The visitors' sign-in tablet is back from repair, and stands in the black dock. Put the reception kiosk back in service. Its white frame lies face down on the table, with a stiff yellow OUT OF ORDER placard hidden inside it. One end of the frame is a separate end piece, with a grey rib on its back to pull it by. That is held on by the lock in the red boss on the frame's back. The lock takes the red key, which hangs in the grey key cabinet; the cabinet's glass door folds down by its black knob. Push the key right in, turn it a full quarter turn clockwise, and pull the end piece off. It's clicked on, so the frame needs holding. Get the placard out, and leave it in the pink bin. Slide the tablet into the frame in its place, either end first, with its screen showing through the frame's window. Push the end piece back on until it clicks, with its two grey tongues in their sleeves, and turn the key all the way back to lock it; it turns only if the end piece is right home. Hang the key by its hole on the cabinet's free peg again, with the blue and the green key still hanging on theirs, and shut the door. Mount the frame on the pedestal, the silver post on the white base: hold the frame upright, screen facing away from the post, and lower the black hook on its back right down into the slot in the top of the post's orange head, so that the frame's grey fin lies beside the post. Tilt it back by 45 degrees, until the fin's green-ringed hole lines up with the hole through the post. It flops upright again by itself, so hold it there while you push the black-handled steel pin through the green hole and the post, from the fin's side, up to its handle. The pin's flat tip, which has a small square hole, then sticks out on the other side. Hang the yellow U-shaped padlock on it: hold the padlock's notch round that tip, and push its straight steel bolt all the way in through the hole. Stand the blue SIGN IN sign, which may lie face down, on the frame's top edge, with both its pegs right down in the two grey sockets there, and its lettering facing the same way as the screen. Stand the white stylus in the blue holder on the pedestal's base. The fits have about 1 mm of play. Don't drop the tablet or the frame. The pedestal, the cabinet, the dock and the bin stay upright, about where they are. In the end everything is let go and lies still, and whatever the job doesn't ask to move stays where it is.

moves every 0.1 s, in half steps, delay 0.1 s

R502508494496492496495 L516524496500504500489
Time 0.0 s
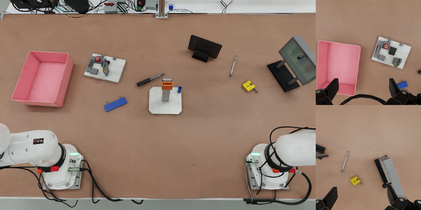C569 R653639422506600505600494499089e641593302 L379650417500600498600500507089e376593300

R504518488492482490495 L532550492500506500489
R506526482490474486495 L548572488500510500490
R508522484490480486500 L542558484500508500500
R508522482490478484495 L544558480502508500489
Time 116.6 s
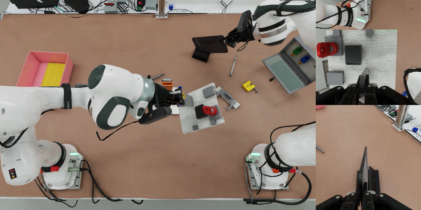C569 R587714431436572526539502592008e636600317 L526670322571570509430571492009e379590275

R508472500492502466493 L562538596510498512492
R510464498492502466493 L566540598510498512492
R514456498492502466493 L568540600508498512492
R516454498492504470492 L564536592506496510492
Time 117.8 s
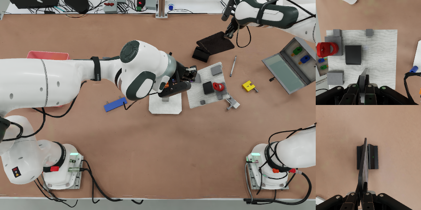C569 R588706429477597509541501591008e630599315 L539677349564575517424565497009e399594288

R502436508 L518516516
R506444508 L518516514
R508448506 L514514514
R506450504 L510508508
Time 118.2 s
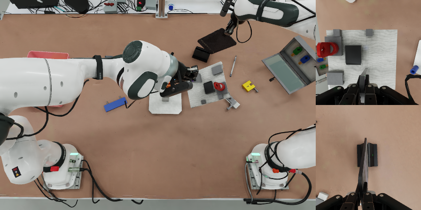C569 R588701430481598507541501591008e629599315 L541679351563576517423564497009e401595289

R504448502 L504502504
R504446500
R504450498 L498494496
R504456498 L496494496
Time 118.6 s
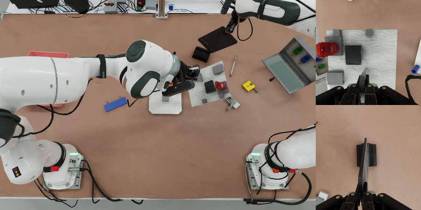C569 R588699431481598507541501591008e629599315 L542680352562576518423564497009e403595290

R504460496 L496496494
R504462496 L496496494
R504462496 L496496494
R504462496 L494496496
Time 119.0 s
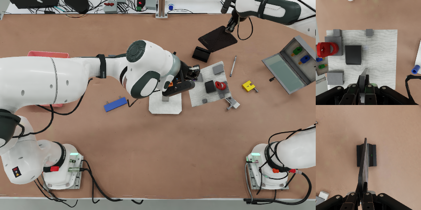C569 R588698431481598508541501591008e630599314 L542680351562576518423564497009e403595290

R504466496 L494496498
R504476494 L494496498
R504488496 L494498498
R504502498 L494498498
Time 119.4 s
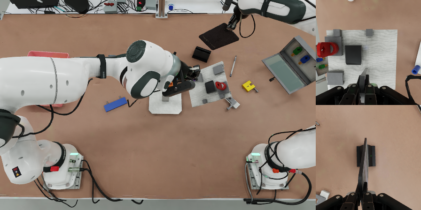C569 R588692430481598509541499591008e630598312 L542679351563576518423564497009e403595290

R502510498 L494500498
R502512498 L494502498
R500510500 L494502498
R500504504 L496502498
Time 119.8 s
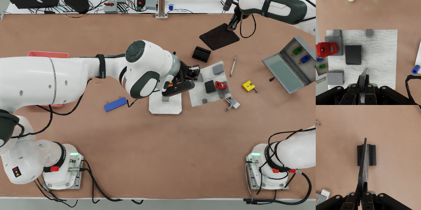C569 R589693429481598508541500591008e630597312 L542679351563576518423564497009e402595289

R500502506
R498500508
R498500508
R498500506
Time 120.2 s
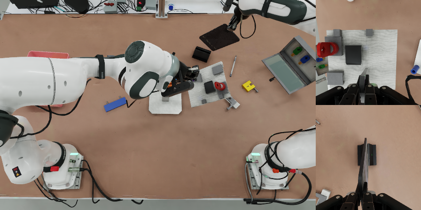C569 R589694430481598509541500591008e630597312 L541679351563576518423564497009e402595289

R500500504
hold
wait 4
R512476466486508508493
R526450430474516514493
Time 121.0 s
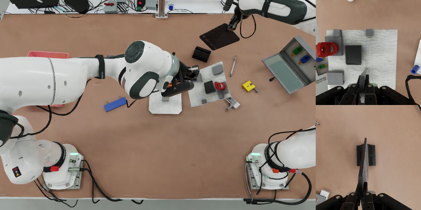C569 R589693430481598509541499591008e631597311 L541679351563576518423564497008e402595289

R538424396462524520493
R540400376458530524493
R536386366456534526493
R532386362456534528493
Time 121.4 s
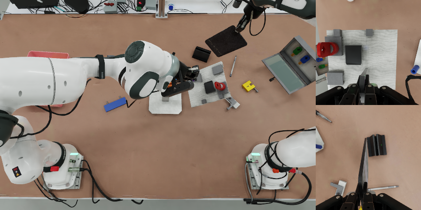C569 R597684416475597492550519584008e634595306 L541679351563576518423564497008e402595289

R528394362456534528493
R526400364456534528493
R526404364456534528493
R524404364456534530493
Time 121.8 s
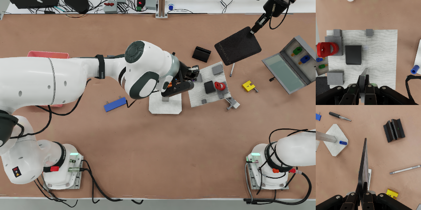C569 R605670398464590477559541569008e638591296 L541679351563576518423564497008e402595289

R524402364456536530493
R524400364456536530493
R520402372458534530493
R516404380460532528493
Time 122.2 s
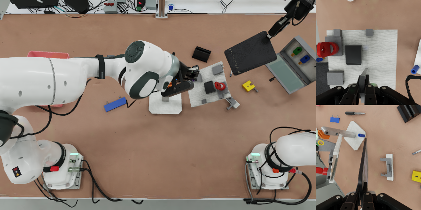C569 R613658380451580465564560548008e641590288 L541679351563576518423564497008e402595289

R508414394466528526493
R504422406470526524493
R498430418474522524493
R496436426476520522493
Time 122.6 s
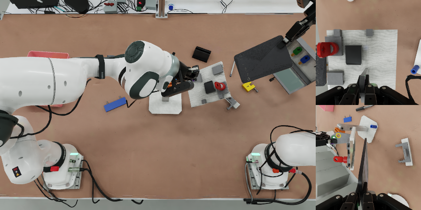C569 R618648367441570460564571531008e643589281 L541679351563576518423564497008e402595289

R488444436478518520493
R482450442480516520493
R464470456486512518493
R452486468490510516493
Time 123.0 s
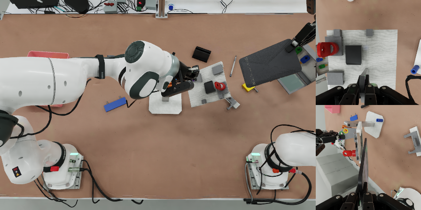C569 R619645361436564458562575521008e643589277 L541679351563576518423564497008e402595289

R446494476494506514493
R446498484496506512493
R446496488498506510493
R450492490498506510493
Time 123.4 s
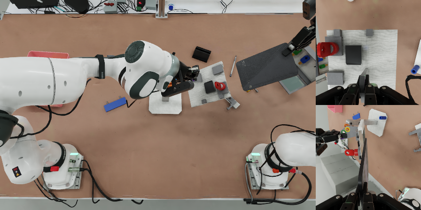C569 R616647359435562457561577519008e643589276 L541679351563576518423564497008e402595289

R452490490498506510493
R456488490500506510493
R456486490500506510493
R458484490500506510493
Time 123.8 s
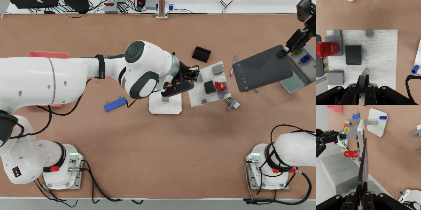C569 R613650358435562457561577519008e643589275 L541679351563576518423564497008e402595289

R462480490500506510493
R466478492498508510493
R468476492498508510493
R470476492498508510493
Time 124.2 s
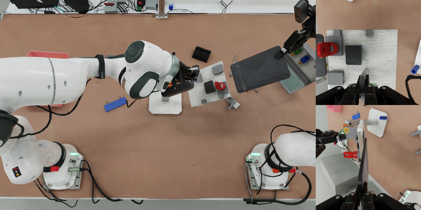C569 R612650358435562457561577518008e643589275 L541679351563576518423564497008e402595289

R470474492500506510493
R472474492500506510493
R476478492500506508493
R486486494500504506493
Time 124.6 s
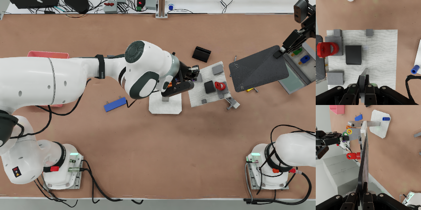C569 R609648358432560458559579517008e643589273 L541679351563576518423564497008e402595289

R494492496
hold
R502502504
R502502506
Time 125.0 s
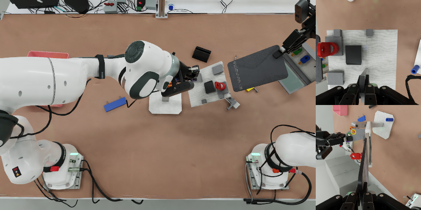C569 R608647357431559459558580517008e643589271 L541679351563576518423564497008e402595289

R502502506
R500502504
R500500504
R496506506
R492510508500496498493
R492510508
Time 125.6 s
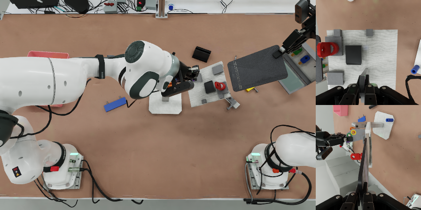C569 R608647357430559459558580517008e643589271 L541679351563576518423564497009e402595289

R490514508
R490516508502496498493
R492518508
R494514506
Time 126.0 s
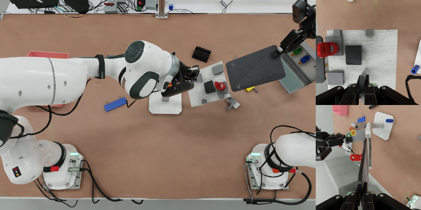C569 R606648358431560459558579518008e643589271 L541679351563576518423564497009e402595289

R496510506
R498508504
R500508504
R500508504
R500508504
R500506504
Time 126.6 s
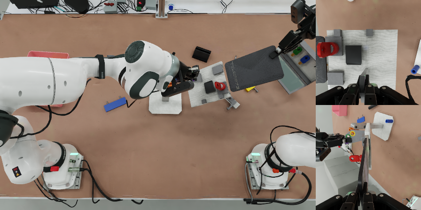C569 R606649358431560459559579518008e643589272 L541679351563576518423564497009e402595289

R502506504
R504504504
R506502504
R506500504
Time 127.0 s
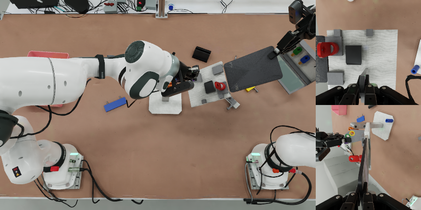C569 R605650358432560459559579518008e643589272 L541679351563576518423564497009e402595289

R506498502
R504496502
R502496500
hold
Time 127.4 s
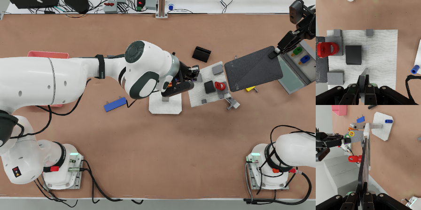C569 R606650358432560459558579519008e642589273 L541679351563576518423564497009e402595289

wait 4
R498502496
R496506496
R492508496
R490510494
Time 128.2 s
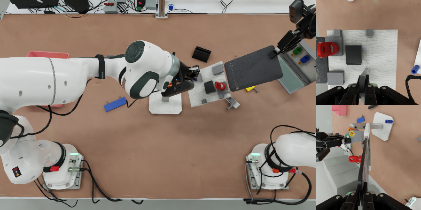C569 R605650358432560459558579519008e642589273 L541679351563576518423564497009e402595289

R490512494
R488514494
R486516494
R482518496
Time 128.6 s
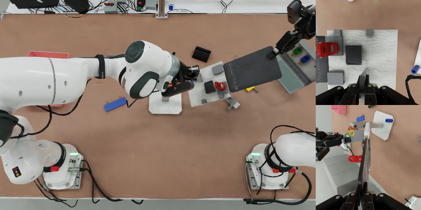C569 R604651358432560458558579519008e642589273 L541679351563576518423564497009e402595289

R484518498
R482518498
R480520500
R480518500
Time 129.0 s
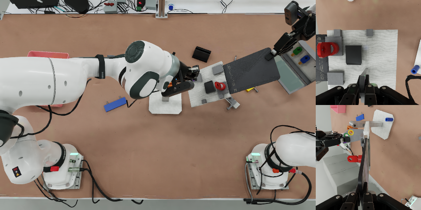C569 R603652357433560457559579519008e642589273 L541679351563576518423564497009e402595289

R482514500
R484510500
R486508500
R486508500 L500496502
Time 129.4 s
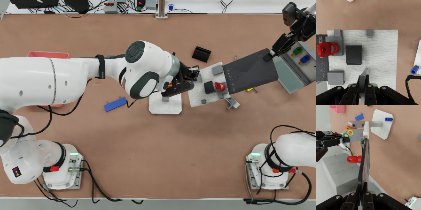C569 R602653358433561457559578519008e642589273 L541680351562576518423564497009e402595289

R488506500
R492504498
R496498496
R500496496
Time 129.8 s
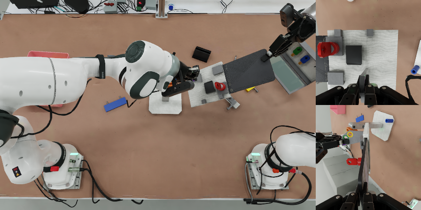C569 R601655358432560458558579519008e642589273 L541679351562576518423564497009e402595289

R502494496
R504494496
R502494496
R502496496
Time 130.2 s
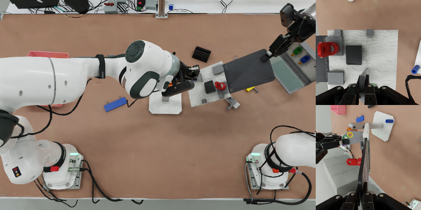C569 R601654358432560458558579519008e642589273 L542679351563576518423564497009e402595289

R500498496
hold
hold
hold
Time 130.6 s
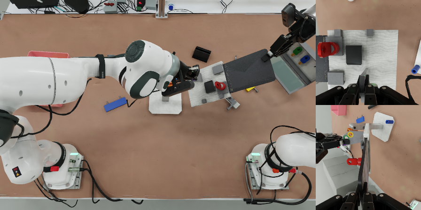C569 R601654358432561459558579519008e642589272 L541679351563576518423564497009e402595289

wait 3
R494506500498500502493
R490512500
R484518502
R480520502
R462532502
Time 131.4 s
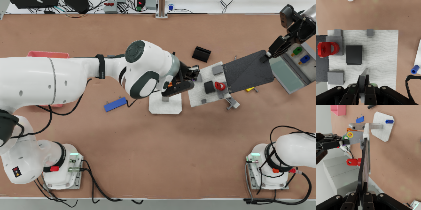C569 R600656357432560459558579519008e642589272 L541679351562576518423564496009e402595289

R446542502
R432552502
R424558502
R424558502
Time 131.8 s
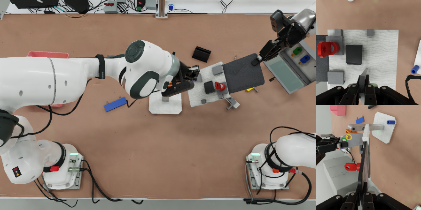C569 R591662357431560459558579519008e641589272 L541679351562576518423564496009e402595289

R430556504
R448540506
R456536506
R458532510 L502496500
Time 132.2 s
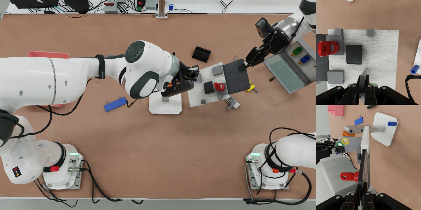C569 R584669356432561460559579519008e641589272 L541680351562577517423563497009e402595289

R452532510 L504490500
R448532508 L508486500
R448528506498496504493 L512482498
R448524506498494504493 L516476498
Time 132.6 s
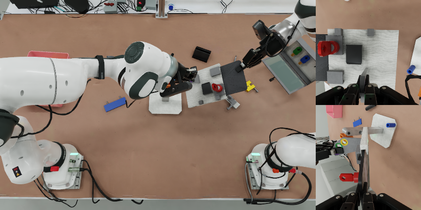C569 R582672356431561461560578518008e640589272 L539683352561577517422562496009e402595290

R448522504498494506493 L518472496
R444522502498494506493 L520468496
R446522502498494506493 L520468496
R454522504498494504492 L518474494
